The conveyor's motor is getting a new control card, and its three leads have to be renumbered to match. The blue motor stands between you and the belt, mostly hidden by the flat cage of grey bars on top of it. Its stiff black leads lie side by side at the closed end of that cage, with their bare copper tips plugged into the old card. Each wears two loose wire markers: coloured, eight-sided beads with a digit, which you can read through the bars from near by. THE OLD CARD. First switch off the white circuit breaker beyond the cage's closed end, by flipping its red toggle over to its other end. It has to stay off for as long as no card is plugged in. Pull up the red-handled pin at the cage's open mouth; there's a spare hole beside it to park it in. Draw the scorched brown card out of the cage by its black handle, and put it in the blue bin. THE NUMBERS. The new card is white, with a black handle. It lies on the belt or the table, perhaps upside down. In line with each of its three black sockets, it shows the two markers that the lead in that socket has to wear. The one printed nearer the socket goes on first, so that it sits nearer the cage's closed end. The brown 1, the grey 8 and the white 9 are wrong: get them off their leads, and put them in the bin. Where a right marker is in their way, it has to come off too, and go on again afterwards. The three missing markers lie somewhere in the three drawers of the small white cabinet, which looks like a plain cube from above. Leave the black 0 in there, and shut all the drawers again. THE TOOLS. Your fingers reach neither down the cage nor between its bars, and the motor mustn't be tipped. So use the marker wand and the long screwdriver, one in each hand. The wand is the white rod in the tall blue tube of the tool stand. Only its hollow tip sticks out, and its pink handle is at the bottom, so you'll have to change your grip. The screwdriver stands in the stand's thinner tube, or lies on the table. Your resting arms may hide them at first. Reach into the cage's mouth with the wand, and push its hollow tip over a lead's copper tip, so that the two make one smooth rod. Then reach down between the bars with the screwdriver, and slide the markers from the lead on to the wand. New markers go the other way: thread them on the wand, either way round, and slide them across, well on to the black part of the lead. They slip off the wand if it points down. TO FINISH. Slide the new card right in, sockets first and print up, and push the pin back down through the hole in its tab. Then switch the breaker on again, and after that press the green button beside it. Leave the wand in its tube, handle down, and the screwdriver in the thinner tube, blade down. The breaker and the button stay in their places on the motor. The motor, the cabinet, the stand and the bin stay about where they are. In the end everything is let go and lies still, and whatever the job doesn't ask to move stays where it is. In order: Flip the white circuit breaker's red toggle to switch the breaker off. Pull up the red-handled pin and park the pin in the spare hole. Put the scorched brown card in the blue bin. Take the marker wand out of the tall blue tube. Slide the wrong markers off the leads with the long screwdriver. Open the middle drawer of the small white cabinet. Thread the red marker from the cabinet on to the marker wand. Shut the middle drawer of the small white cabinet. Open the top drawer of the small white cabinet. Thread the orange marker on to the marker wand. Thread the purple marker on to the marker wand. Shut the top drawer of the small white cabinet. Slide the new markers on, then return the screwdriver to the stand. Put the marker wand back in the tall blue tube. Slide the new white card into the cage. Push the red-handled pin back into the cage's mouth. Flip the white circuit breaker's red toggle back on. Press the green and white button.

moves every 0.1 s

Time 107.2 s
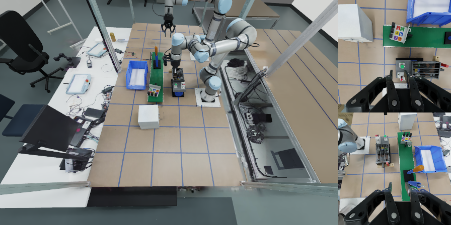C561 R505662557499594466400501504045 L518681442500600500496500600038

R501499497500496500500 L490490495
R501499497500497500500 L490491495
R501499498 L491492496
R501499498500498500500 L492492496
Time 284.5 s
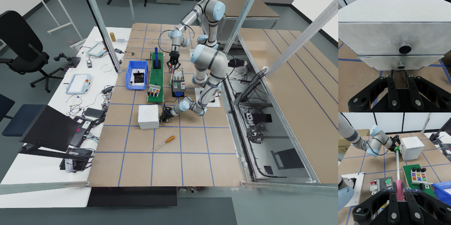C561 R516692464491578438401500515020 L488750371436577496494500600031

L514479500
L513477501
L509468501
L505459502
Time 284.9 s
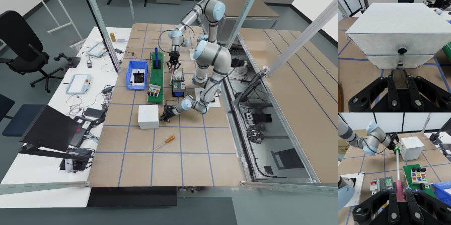C561 R516692464491578438401500515020 L491745371436577496494500600031

L501461502
L499465502
L497476501
L496486500
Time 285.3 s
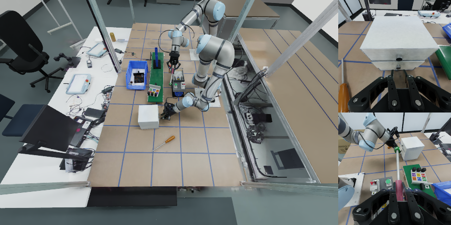C561 R516692464491578438401500515020 L492737371436577496494500600031

L496493500
L496497499
L496499499
L496500499
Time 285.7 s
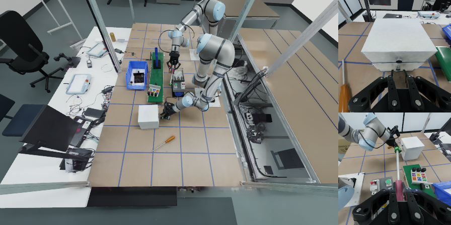C561 R516692464491578438401500515020 L491736371436577496494500600031

L497501499
L497502499
L497502500
L497503500
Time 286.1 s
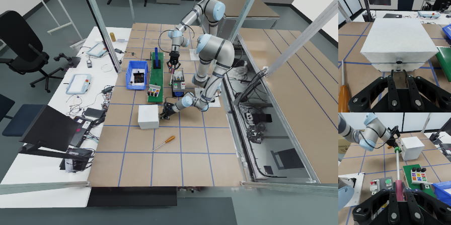C561 R516692464491578438401500515020 L490736371436577496494500600031

L496503500
L496503499
L497502499
L498501499
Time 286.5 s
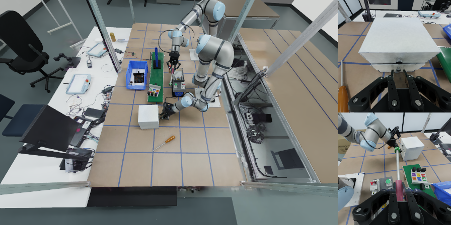C561 R516692464491578438401500515020 L490737371436577496494500600031

hold
L499500500500500500468
L499500500500500500468
L499500500500500500468
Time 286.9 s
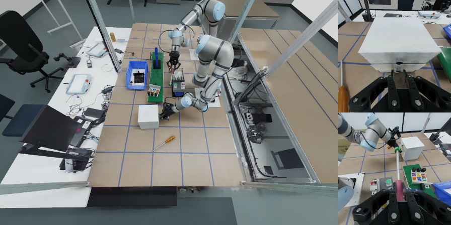C561 R516692464491578438401500515020 L489737371436577496494500600024

hold
L500500500500500500482
L500500500500500500485
L500500500500500500485
L500500500500500500485
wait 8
L506500500
L512500501
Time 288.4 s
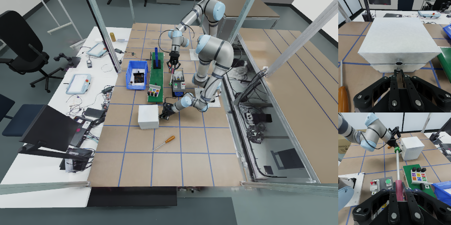C561 R516692464491578438401500515020 L489737371436576496494500600015

L518500501
L523500501
L525500502
L525500502
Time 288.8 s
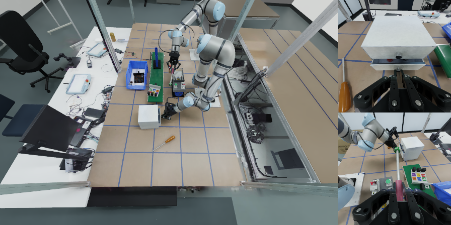C561 R516692464491578438401500515020 L494737372436576496494500600015

L524500502
L524500502
L525500502
L525500502
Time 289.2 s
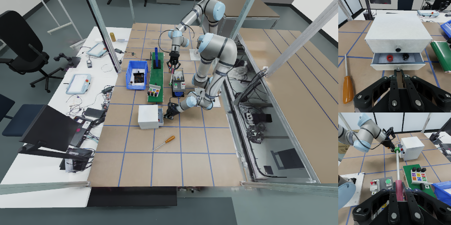C561 R516692464491578438401500515020 L500737372436576496494500600015

L526500502
L525500502
L525500502
L523500502
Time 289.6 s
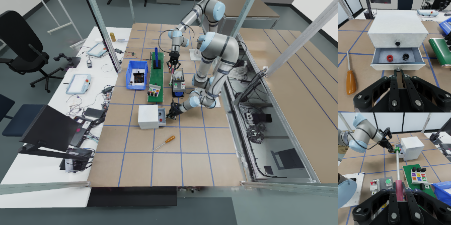C561 R516692464491578438401500515020 L506737372436576496494500600015

L519500501
L517500501
L516500501
L515500501
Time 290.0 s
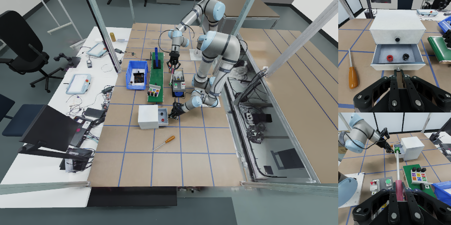C561 R516692464491578438401500515020 L510737372436576496494500600015

L515500501
L514500501
L513500501
L512500501
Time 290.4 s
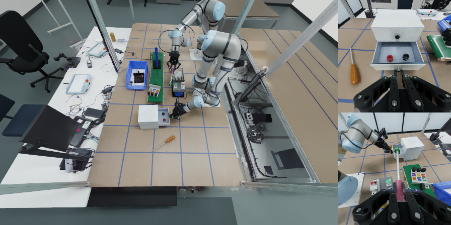C561 R516692464491578438401500515020 L513737373436576496494500600015

L511500501
L510500501
L509500501
L508500501
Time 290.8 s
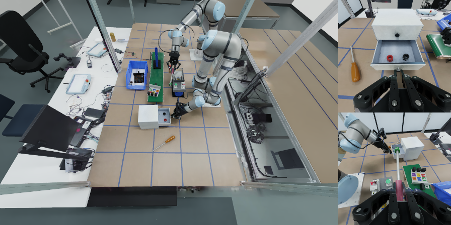C561 R516692464491578438401500515020 L515737373436576496494500600015

L507500501
L507500501
L506500501
L506500501
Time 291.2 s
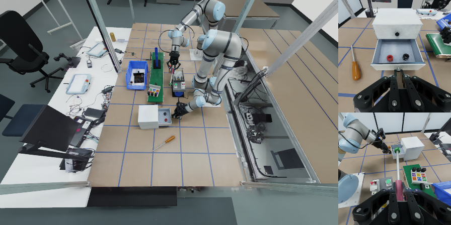C561 R516692464491578438401500515020 L517737373436576496494500600015

L505500501
L505500501
L505500501
L505500501
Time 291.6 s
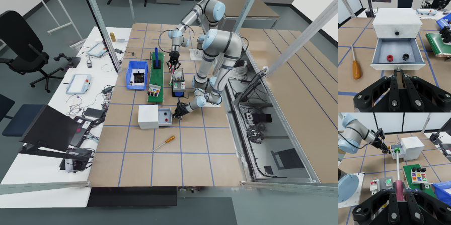C561 R516692464491578438401500515020 L518737373436576496494500600015

L505500501
L505500501
L505500501
L505500501
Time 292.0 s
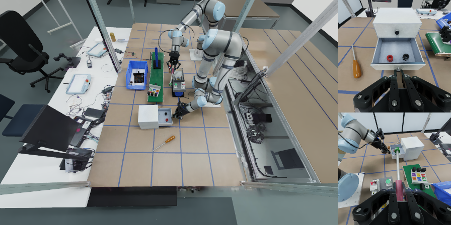C561 R516692464491578438401500515020 L519737373436576496494500600015

L504500501
L503499501
L502499500
L501500500
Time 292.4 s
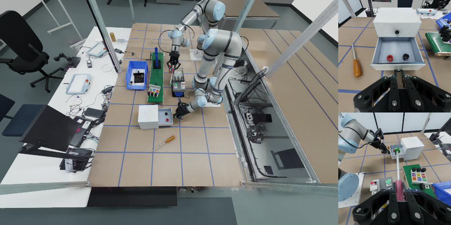C561 R516692464491578438401500515020 L520737373436577496494500600015

hold
hold
hold
L500500500500500500520
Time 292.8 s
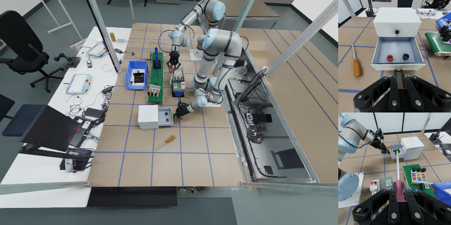C561 R516692464491578438401500515020 L520737373436577496494500600015

L500500500500500500520
L500500500500500500520
L500500500500500500520
L500500500500500500514
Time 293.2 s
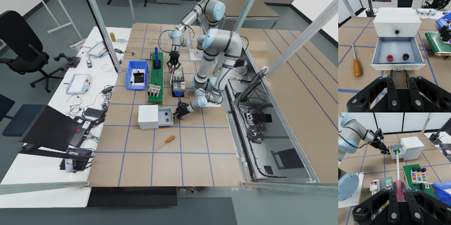C561 R516692464491578438401500515020 L520737373436577496494500600035

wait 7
L503495500
L506491500500500499500
L506487500500500495500
L505485499500500492500
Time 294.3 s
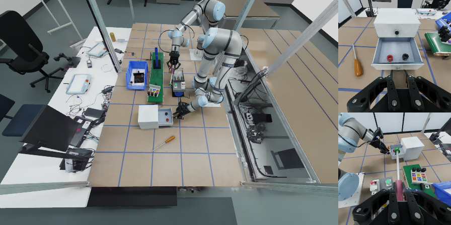C561 R516692464491578438401500515020 L521736373437577496494500600035

L502480497501499484500
L498476497502499478500
L496475496502499476500
L494476495502499476500
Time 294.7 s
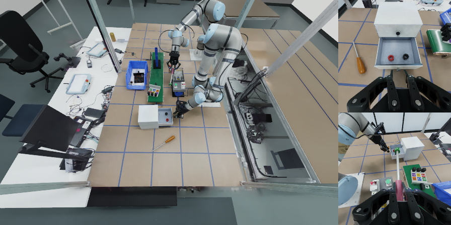C561 R516692464491578438401500515020 L521731372449586497493499600035

L491480495501499479500
L489484494501499481500
L486489493501499484500
L484494492501499487500
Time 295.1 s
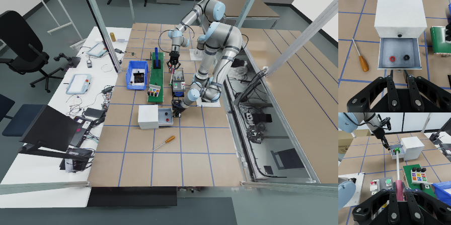C561 R516692464491578438401500515020 L518727371464593498493500600035

L487497494501499491500
L487499494500500492500
L487500494500500493500
L487501494500500494500
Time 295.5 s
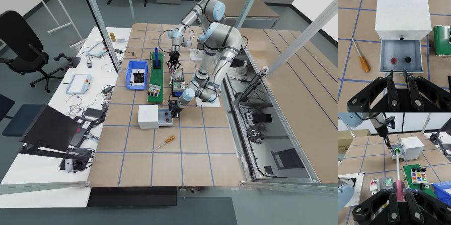C561 R516692464491578438401500515020 L515726369471596498492500600035

L487501494501500494500
L487502494501500494500
L488502495501500495500
L489502495501499495500
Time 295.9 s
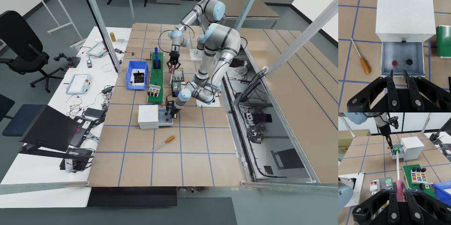C561 R516692464491578438401500515020 L512726368475597498492500600035

L490501496500499496500
L491501496500499496500
L492501496500500496500
L492501497500500496500
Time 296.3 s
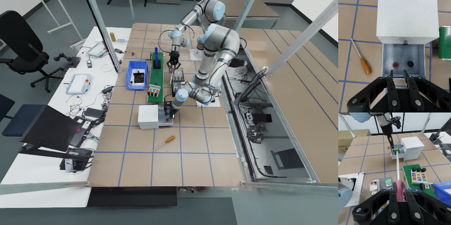C561 R516692464491578438401500515020 L510726367478598498492500600035

L493502497501500497500
L494502497
L495502498501500498500
L495501498
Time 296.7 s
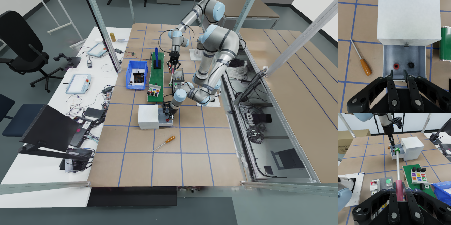C561 R516692464491578438401500515020 L508727366480598498492500600035

L495501498500500498500
L496501498
L496501498500500498500
L496501498
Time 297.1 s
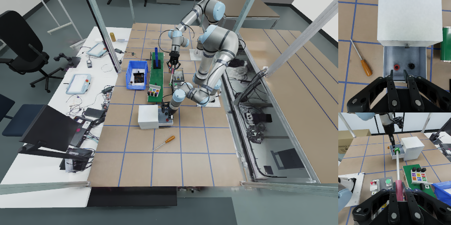C561 R516692464491578438401500515020 L508727366481598498492500600035

L496501498500500498500
L496501499
L496501499501500498500
L496501499501500498500
